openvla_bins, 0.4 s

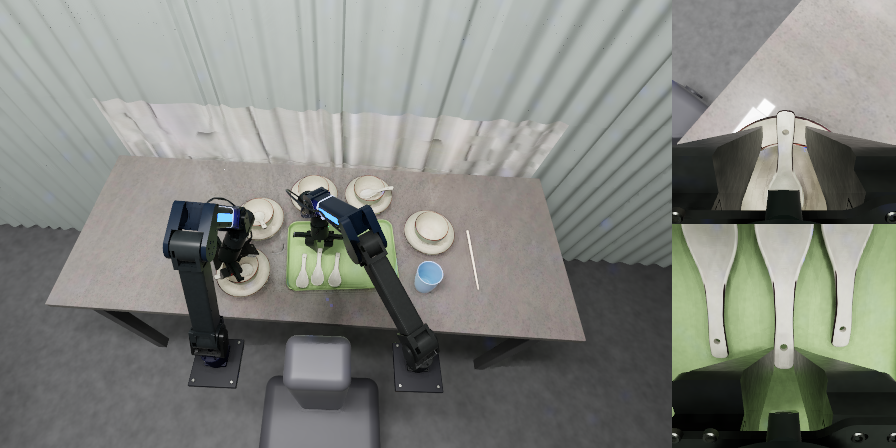R -55 90 1238, -2 67 75, -100 -6 2, 16. L -356 149 1117, -44 66 61, -56 -73 39, 35. Camera 1143, 1 -52 -85

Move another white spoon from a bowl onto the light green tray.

128 131 132 126 127 128 0 121 138 137 128 128 128 95
